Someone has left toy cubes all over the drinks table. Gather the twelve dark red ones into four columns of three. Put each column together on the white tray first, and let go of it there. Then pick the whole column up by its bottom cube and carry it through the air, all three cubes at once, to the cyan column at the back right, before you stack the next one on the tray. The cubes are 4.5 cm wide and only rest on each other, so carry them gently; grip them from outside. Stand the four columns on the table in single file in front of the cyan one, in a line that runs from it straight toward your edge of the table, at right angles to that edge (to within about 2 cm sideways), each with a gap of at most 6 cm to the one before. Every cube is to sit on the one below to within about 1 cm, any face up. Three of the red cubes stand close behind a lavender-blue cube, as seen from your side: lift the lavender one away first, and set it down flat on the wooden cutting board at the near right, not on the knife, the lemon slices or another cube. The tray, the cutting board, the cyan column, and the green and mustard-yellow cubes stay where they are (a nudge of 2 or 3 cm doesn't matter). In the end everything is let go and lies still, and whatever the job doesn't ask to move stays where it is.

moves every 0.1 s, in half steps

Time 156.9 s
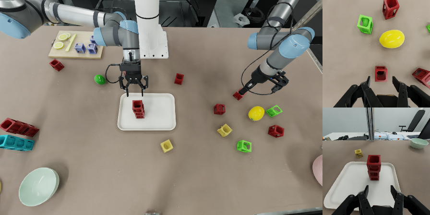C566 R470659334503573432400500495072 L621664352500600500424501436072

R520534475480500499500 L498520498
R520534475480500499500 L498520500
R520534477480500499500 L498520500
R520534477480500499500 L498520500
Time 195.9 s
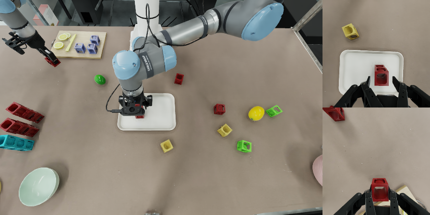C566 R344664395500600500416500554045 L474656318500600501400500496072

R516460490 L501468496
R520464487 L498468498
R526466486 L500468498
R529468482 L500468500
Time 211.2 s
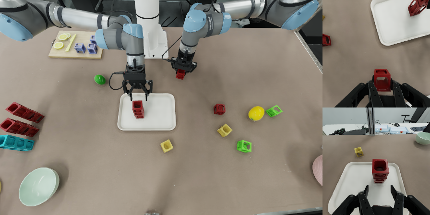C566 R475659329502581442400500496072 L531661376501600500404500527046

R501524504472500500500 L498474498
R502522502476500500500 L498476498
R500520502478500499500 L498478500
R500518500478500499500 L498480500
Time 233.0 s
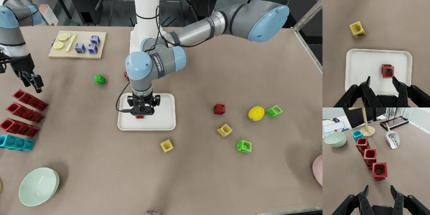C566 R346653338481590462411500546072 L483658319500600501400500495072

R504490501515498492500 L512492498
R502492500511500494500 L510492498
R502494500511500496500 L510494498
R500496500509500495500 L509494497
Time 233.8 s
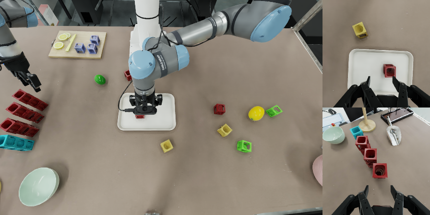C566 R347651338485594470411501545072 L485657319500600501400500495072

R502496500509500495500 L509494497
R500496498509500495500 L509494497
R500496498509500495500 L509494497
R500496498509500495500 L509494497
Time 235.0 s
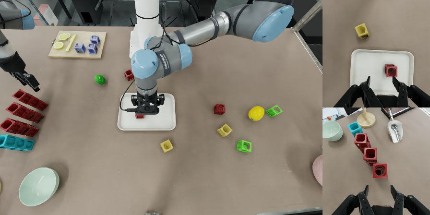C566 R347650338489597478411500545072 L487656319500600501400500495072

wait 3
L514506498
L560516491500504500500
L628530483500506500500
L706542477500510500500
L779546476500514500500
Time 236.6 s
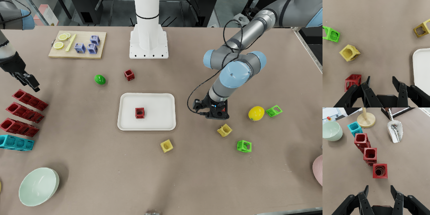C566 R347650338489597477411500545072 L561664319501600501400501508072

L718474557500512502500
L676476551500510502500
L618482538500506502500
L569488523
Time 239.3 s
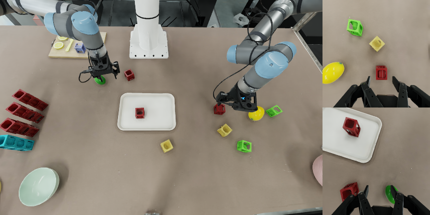C566 R435662365498600495406497465072 L586660326500600501401500512072

R677484628514448498500
R634484603510460498500
R594488573506472499500
R560494547504482499500
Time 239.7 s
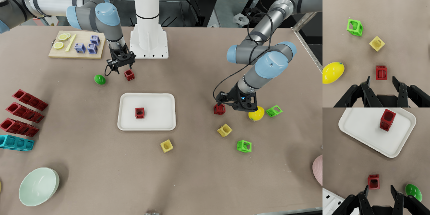C566 R452660378500600499414499449072 L586660326500600501401500512072

R532498527502490498500
R516500515
R507500507
R504502503
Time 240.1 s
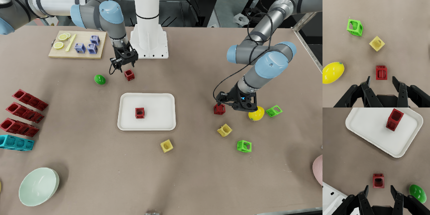C566 R455660381500600500416500446072 L586660326500600501401500512072

hold
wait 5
R500510500 L498510500
R500520500 L496520501
R500530500 L493532503
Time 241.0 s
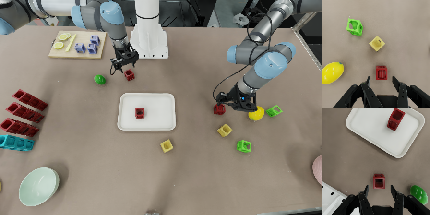C566 R455661381501600500416501446072 L586661326500600501401500512072

R500538502 L491538505498498500500
R498542502 L491542503
R498544502 L491542503
R498544502 L494544501
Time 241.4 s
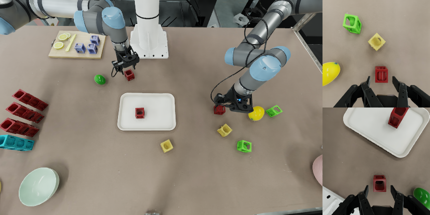C566 R455666381501600500416501446072 L586666326500600500401500511072

R498546500 L496544499
R498546500 L496544499
R498546500 L498544500
R498542500500500502488 L498540500500500500488
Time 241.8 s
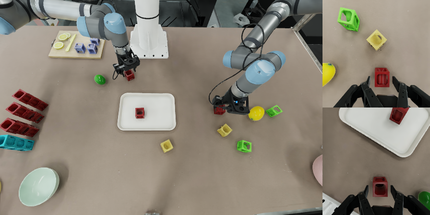C566 R456671381501600500416501446072 L585671326500600500401500511072

R498538500500500502488 L498538500500500500488
R498526500500500502488 L498524498500500500488
R498512500 L496512497
R500504500500500500460 L496504497500500500460
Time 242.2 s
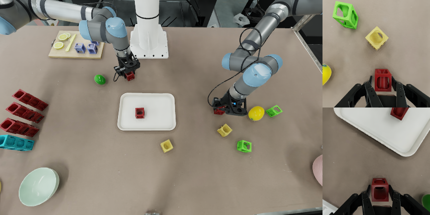C566 R455675381500600500416500446059 L585675326500600500401500511060

R500500500500500500460 L496500499500500500460
R500500500500500500460 L498500500500500500460
R500500500500500500460 L498500500500500500460
R500500500500500500460 L498500500500500500460
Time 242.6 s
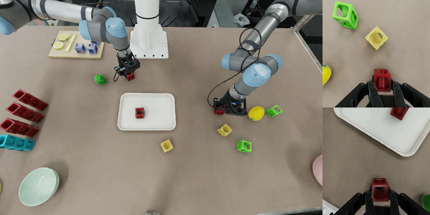C566 R455675381500600500416500446045 L585675326500600500401500511046

R500500500500500500460 L498500500500500500460
R500500500500500500460 L498500500500500500460
R500500500500500500460 L498500500500500500460
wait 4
R500494500 L500488500
R500486500 L500478500
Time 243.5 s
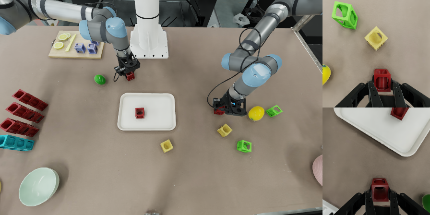C566 R455675381500600500416500446045 L585675326500600500401500511046

R500480500 L500468500
R500474500 L502458498
R500472500 L502454498
R500470498 L502452498
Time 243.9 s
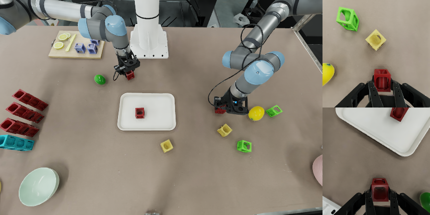C566 R455672381500600500416500446045 L585671326500600500401500511046

R500470498 L502452498
R500470498 L502452500
R500470498 L502452500
R500468498 L502452500
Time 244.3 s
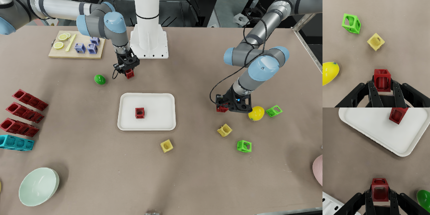C566 R455669381500600500416500446045 L585665326500600500401500511046

R500468498 L502452500
R500468498 L502452500
R500468498 L502452498
R502470498 L502452498
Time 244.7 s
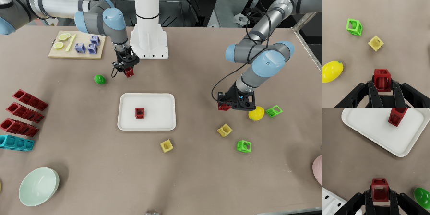C566 R455666381500600500416500446045 L585660326500600500401500511046

R502470498 L502452498
R502470498 L502450500
R500476498 L504462501
R500482498 L504472501
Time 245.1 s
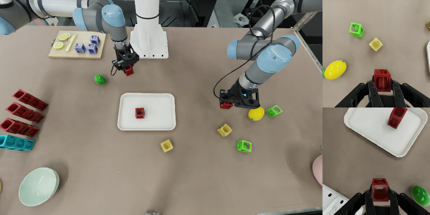C566 R455663381500600500416500446045 L585654326500600500401500511046

R500488498 L502484500
R500492498 L502490500
R500494498 L502494500
R500494498 L502496500
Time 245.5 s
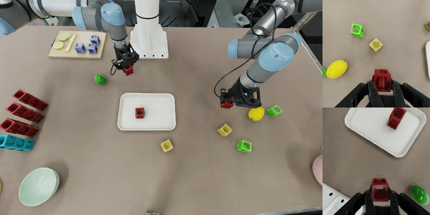C566 R455662381500600500416500446045 L585653326500600500401500511046

R502496498
hold
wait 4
R475494476500506500490
R414472416500522502490
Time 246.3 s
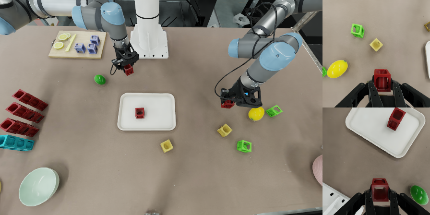C566 R455661380500600500416500446045 L585653326500600500401500511046

R329436345499546504490
R342440357499544504490
R280404325499560504490
R329424371500548502490
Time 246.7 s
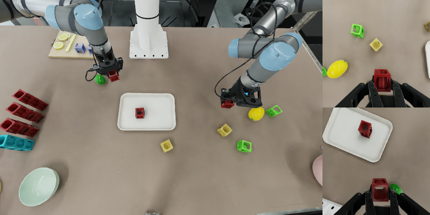C566 R435654362498600500407499463045 L585653326500600500401500511046

R289394361500560500490
R337418400500546498490
R320402404501552496490
R345412426499546496490
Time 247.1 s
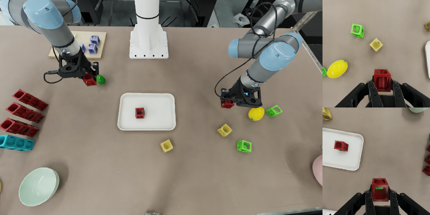C566 R414643348499600500401499483045 L585653326500600500401500511046

R383432448499534496490
R424454468500522498490
R456476485500512500490
R479488493500506500490
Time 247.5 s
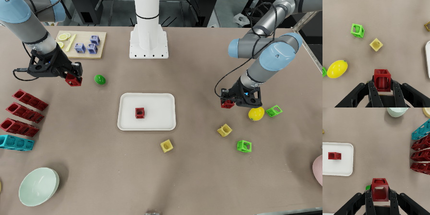C566 R403636343500600500400500494045 L585653326500600500401500511046

R488496498
R494498499
hold
hold
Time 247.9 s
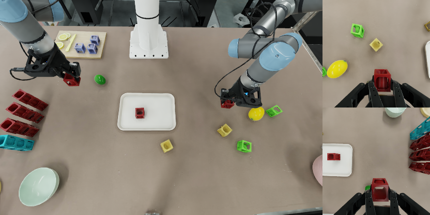C566 R402635342500600500400500496045 L585653326500600500401500511046

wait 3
L489502494
L452512481
L397522462502496500490
L326532445502492498490
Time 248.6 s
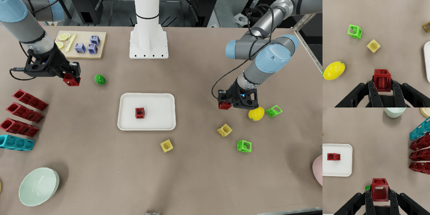C566 R401635342500600500400500496045 L580654324500600500401500511046

L255536436502490498490
L289528450500490498490
L242522455500490498490
L202512467500488500490
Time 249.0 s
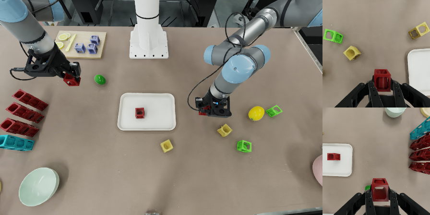C566 R402636343500600500400500495045 L552658317501600501400501506046

L255506477500490500490
L212494489500488500490
L286492498500492500490
L250480509500490500490
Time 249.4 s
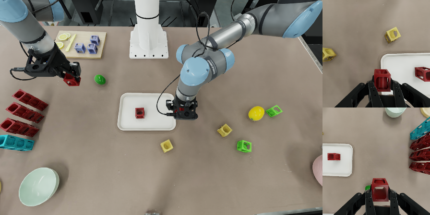C566 R402635343500600500400500495045 L521658315501600501400501502046

L225466523500488500490
L278468523500490500490
L273458532500490502490
L296456536500492502490
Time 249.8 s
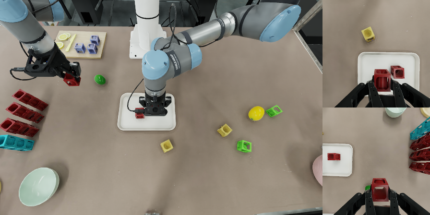C566 R402635343500600500400500495045 L492654318501600500400501498046

L333460533500494502490
L381470524
L427480517
L462490508
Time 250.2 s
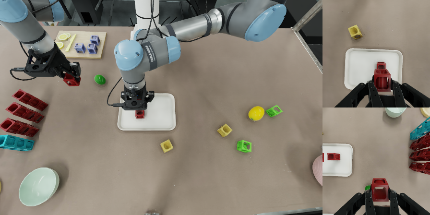C566 R402636343500600500400500495045 L476650321500600500400500496046

L481496505
L491498503
L496500501
hold
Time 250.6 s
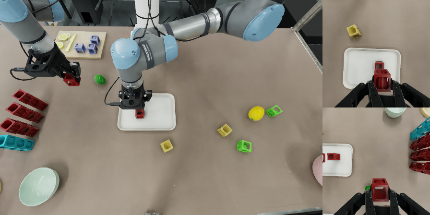C566 R402636342500600500400500495045 L474650321500600500400500496046

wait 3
L501510496
L501518492
L502528490
L500534488
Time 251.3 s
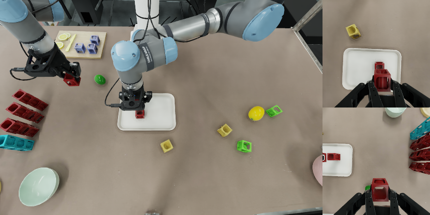C566 R402636342500600500400500495045 L474652321500600500400500495046

L500536488
L500538486
L500540486
L502540488502498500490
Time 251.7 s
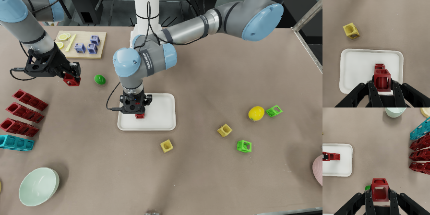C566 R402636342500600500400500495045 L474657319500600500400500495046

L502536490
L501534494
L498526498
L498522500
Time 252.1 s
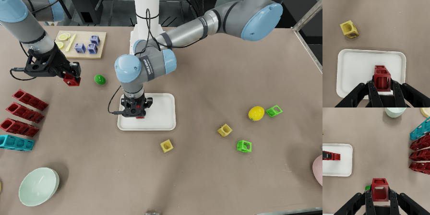C566 R402636342500600500400500495045 L474661318500600501400500495046

L498516500
L500510500
L500506500500500500516
L500504500500500500516
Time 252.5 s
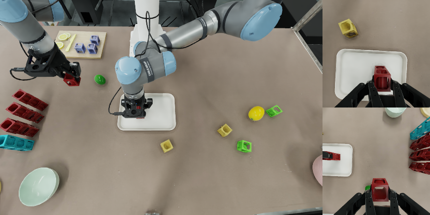C566 R402636342500600500400500495045 L474662318500600501400500495046

L500502500500500500516
L500500500500500500516
L498500500500500500516
hold
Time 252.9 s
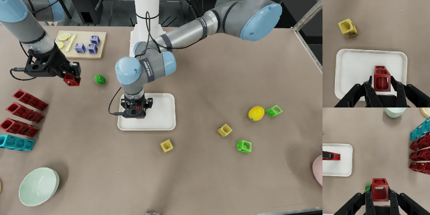C566 R402636342500600500400500495045 L474662318500600501400500495061

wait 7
L502488500
L502478500
L502466500500500500511
L502458500500500500511
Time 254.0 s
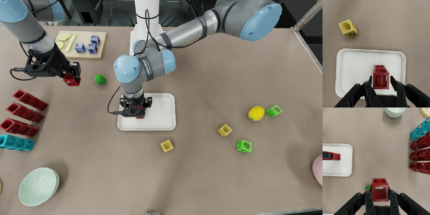C566 R402636342500600500400500495045 L474660318500600501400500495061

L504456499500500500511
L504454499500500500511
L505454497500500500521
L505454497500500500516
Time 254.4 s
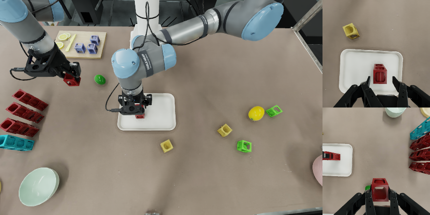C566 R402636342500600500400500495045 L474655318500600501400500495072

L507464497500500500516
L505476497500500500516
L504486499500500500508
L504492499
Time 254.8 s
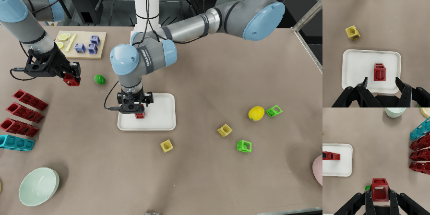C566 R402636342500600500400500495045 L474652318500600501400500495088

L504496499
L505498497
L505498497
L504500499
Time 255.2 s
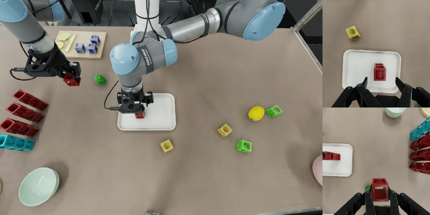C566 R402636342500600500400500495045 L474651318500600501400500495088

hold
hold
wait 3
L515502496
L560506489
